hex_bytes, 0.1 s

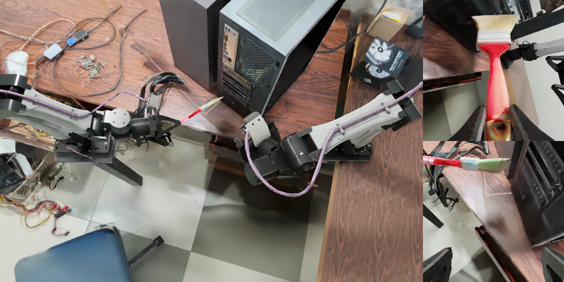R 103 767 268, -44 62 65, 80 -6 59, 74. L -122 823 324, 95 24 22, 31 -89 -33, 19. Camera 979, -1 95 30, 100 1 0

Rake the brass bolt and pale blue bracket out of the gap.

7FD8097FB7E881681D29084E80181782A84F6BDFFF
